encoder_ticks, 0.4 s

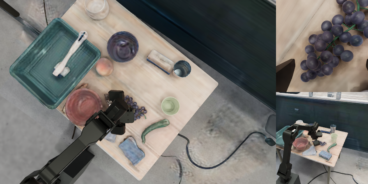R joints -10 116 84 -33 0 48, 471 -81 52, 43 -7 -90, -78 -54 -32, 85. Camera 512 -146 948, 6 5 -100, 56 -83 -1
1934,3365,3007,1672,2044,2597,85

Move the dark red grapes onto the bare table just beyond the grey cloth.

1934,3328,3020,1623,2044,2597,85
